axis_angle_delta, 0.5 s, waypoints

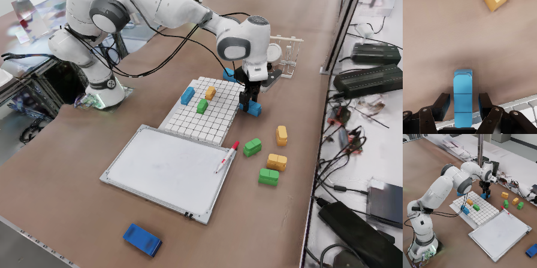R 705 126 35, -1 -1 -100, -29 -96 1, 47. Camera 879 -602 722, -34 56 -76, 91 41 -11

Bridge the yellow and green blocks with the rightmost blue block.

position: 0.0 0.0 0.0; rotation: 0.25 -0.95 -0.18 0.4
